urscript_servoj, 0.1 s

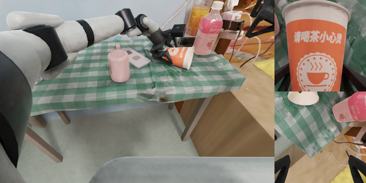R joints -106 75 -77 -107 37 45 -58, 475 -270 200, 41 14 -90, 84 -45 31, 89. L joints -69 20 -59 -69 20 -6 -65, 572 -88 37, -7 -69 -72, -86 42 -31, 72. Torso joints 280. Base. Camera 64 60 345, 69 1 -72, 0 -100 0
servoj([-1.8463, 1.3045, -1.3377, -1.8665, 0.6481, 0.7883, -1.0068]) # right
rq_move(2) # right
servoj([-1.1992, 0.3419, -1.0286, -1.2028, 0.3445, -0.1060, -1.1285]) # left
rq_move(51) # left
set_torso([0.280])
set_base([0.000, 0.000, 0.0000])

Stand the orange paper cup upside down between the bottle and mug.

servoj([-1.2220, 0.3435, -1.0379, -1.2137, 0.3446, -0.0788, -1.1293]) # left
rq_move(66) # left
set_base([0.000, 0.000, -0.0004])
